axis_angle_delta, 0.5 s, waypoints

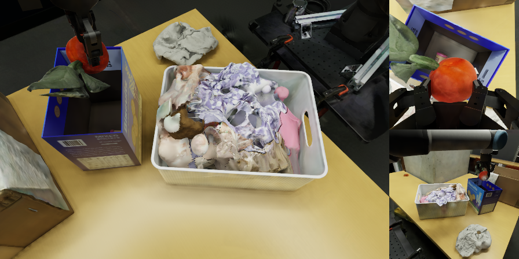R 804 -269 321, 16 -9 -98, -20 -98 6, 55. Camera 893 143 686, -30 -34 -89, -74 67 -1

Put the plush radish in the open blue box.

position: 1.3 -1.6 -19.3; rotation: 0.50 0.62 -0.60 10.6; gripper: 1.5
